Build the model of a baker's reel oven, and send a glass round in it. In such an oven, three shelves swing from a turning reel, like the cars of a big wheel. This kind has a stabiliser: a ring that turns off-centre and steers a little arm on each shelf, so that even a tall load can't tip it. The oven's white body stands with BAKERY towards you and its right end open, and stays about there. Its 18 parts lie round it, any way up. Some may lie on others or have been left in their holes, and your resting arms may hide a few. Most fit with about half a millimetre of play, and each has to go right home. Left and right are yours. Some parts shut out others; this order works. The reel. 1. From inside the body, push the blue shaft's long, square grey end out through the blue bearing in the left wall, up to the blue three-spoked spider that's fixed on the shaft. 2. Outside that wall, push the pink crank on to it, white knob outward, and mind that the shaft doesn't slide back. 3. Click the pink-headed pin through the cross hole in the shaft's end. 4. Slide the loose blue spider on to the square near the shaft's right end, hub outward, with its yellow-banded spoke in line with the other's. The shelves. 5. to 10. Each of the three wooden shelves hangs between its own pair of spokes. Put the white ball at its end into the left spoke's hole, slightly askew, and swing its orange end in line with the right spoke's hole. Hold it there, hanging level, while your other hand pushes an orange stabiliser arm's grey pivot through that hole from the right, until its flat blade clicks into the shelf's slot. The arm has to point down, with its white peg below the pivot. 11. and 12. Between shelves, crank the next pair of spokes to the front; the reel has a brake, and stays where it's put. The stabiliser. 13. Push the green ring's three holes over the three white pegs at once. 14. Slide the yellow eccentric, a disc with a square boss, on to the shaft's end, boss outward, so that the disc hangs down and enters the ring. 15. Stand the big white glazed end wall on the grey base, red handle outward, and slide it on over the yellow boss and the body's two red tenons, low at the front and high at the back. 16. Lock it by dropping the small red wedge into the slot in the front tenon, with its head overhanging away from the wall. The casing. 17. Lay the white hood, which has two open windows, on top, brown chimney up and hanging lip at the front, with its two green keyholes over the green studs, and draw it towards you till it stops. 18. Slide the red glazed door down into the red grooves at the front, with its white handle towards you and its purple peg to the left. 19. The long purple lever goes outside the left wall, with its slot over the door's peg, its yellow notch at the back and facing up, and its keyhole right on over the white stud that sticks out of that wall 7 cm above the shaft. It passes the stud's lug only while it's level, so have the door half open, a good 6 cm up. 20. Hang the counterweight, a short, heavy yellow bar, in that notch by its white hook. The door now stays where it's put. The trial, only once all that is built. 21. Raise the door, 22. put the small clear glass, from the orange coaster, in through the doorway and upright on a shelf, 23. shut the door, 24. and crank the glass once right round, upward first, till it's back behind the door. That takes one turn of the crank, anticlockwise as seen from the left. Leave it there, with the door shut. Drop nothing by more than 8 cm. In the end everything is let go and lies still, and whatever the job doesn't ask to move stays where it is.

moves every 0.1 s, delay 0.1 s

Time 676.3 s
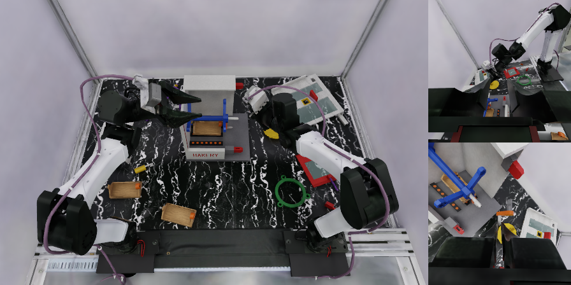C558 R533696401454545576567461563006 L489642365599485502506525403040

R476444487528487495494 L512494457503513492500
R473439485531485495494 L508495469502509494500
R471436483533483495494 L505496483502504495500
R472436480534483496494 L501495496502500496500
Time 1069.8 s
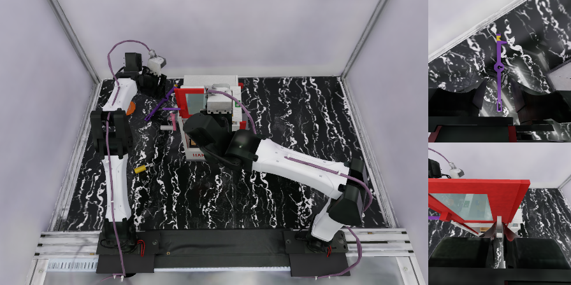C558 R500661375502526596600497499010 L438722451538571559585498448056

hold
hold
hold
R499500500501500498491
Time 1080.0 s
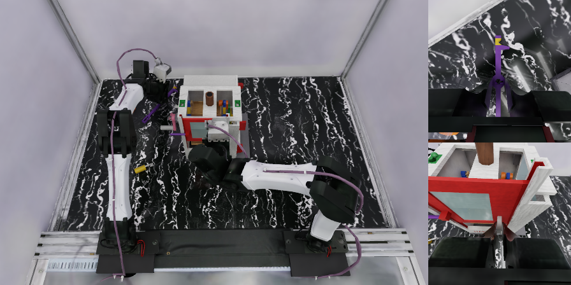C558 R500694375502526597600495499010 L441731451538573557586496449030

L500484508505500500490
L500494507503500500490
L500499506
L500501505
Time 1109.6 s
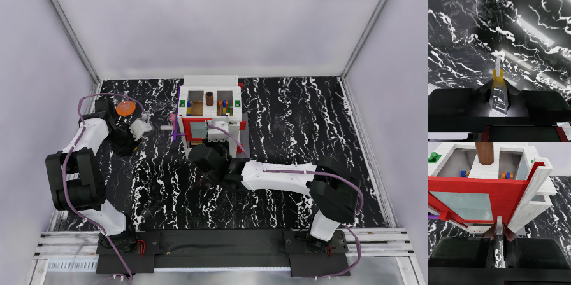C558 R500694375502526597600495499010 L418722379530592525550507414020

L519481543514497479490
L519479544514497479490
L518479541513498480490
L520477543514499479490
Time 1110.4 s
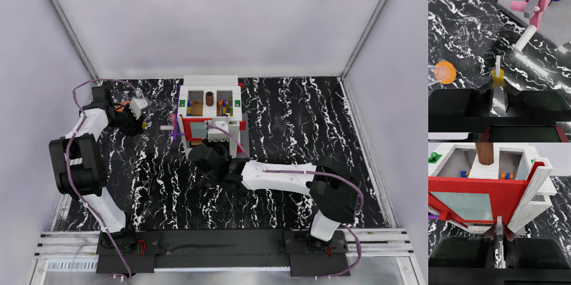C558 R500694375502526597600495499010 L428716401555572543556506417020

L525471536512505479490
L528469535512507478490
L532467533512509476490
L529469528511508479490
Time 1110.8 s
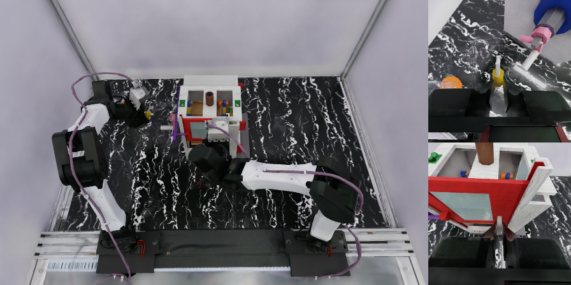C558 R500694375502526597600495499010 L433712411567558546556502417020

L533469526511511478490
L536467525511513478490
L538466526511516476490
L539467524511517476490
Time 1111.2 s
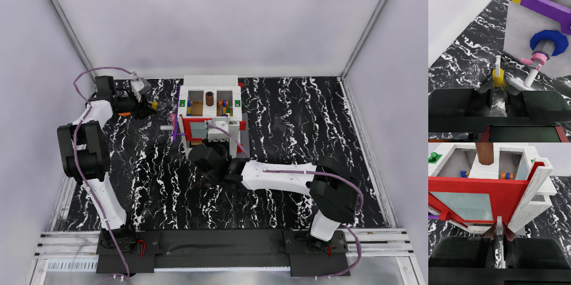C558 R500694375502526597600495499010 L440708419579543545550498414020

L538469517510519477490
L536470513509520478490
L527471507509516484490
L524474504508516486490
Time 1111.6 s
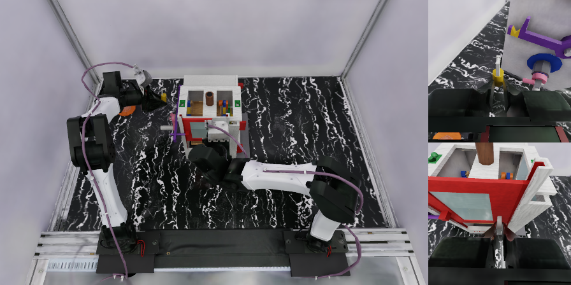C558 R500694375502526597600495499010 L450705426590524536538494408020

L521476501507515487490
L519478502507514488490
L518484499506512491490
L516487496505510494490
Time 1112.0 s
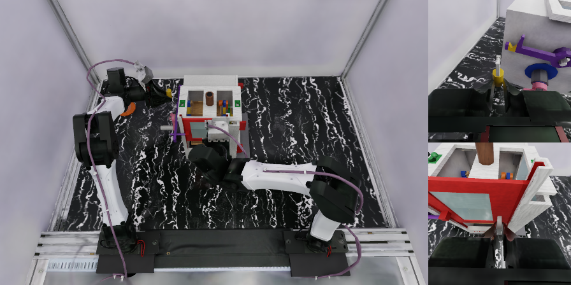C558 R500694375502526597600495499010 L455703429595514527529494404020

L514487495505508496490
L513488495504506497490
L513491495504505497490
L512493495503505497490
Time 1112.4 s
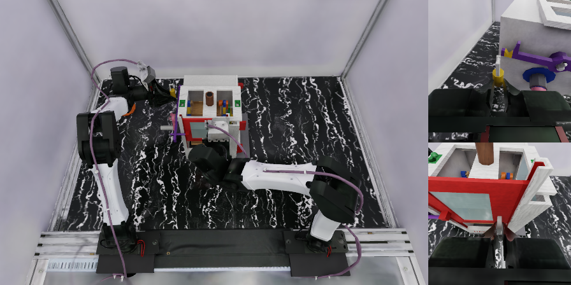C558 R500694375502526597600495499010 L459701428597510523524495403020

L510496494502505497490
L506499493501504498490
L504502493500503498490
L502502493500503499490
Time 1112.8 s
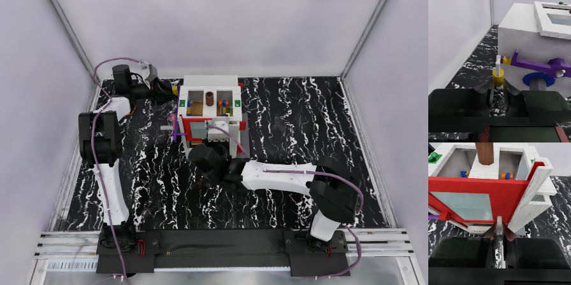C558 R500694375502526597600495499010 L461699429597508522522497403020

L502502493500503499490
L502502493499503499490
L502502493
L502502495
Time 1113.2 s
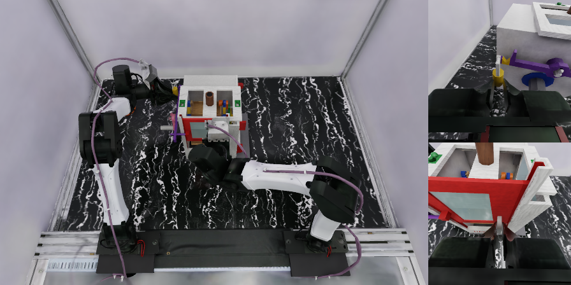C558 R500694375502526597600495499010 L461699428598508521521496402020

L501501497
hold
hold
hold
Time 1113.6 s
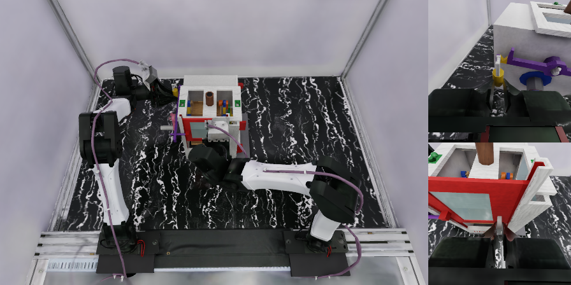C558 R500694375502526597600495499010 L462700427598507519519495402020

hold
L504500501502499501490
L507500501503498502490
L510500501503498502490
L510498502503498501490
L507494504504497501490
L505493505503497501490
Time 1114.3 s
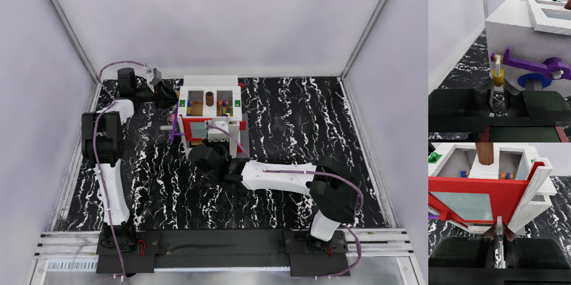C558 R500694375502526597600495499010 L465702426598508517517495402020

L505493504502496501490
L507494503501497501490
L507493503501497501490
L506492503502497501490
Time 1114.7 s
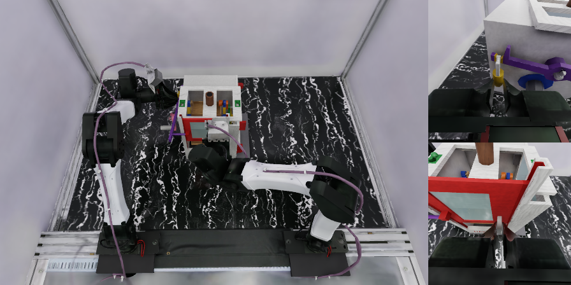C558 R500694375502526597600495499010 L466702426598508518518496402020

L506492503502498501490
L506492503502498501490
L506492503
L506492503
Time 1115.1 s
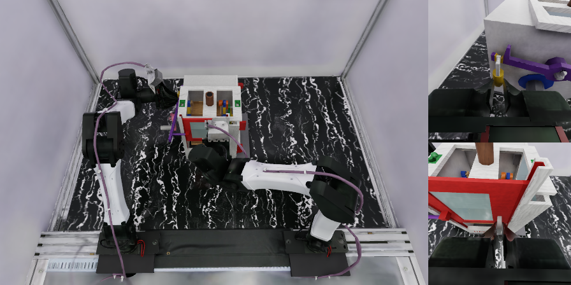C558 R500694375502526597600495499010 L466703426598508518518496402020

L506492502
L505492502
L505491501
L504491500
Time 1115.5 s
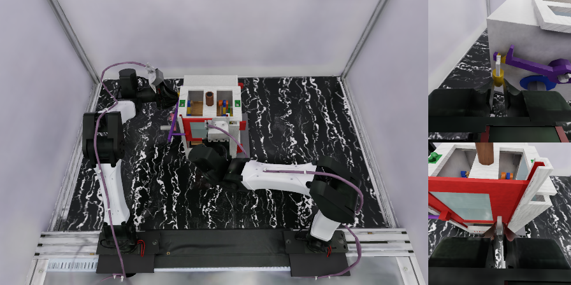C558 R500694375502526597600495499010 L466703427598509520520495402020

L503491499
L503492498
L503493498
L503494497
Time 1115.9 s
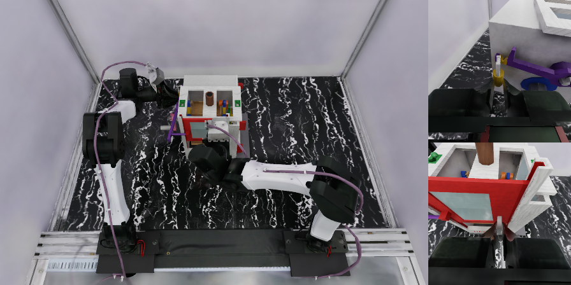C558 R500694375502526597600495499010 L466702427597509522522496403020

L502495497
L502495497
L502495497
L502496497
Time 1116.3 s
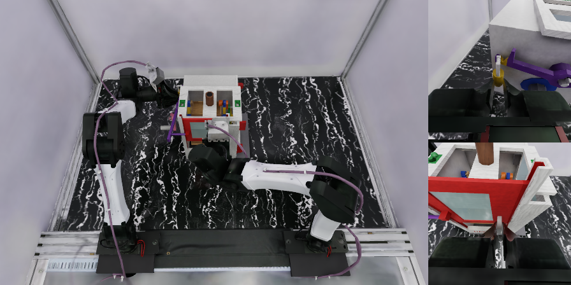C558 R500694375502526597600495499010 L466702427597509522522496403020

L502498498
L499502499
L493507502
L493507502
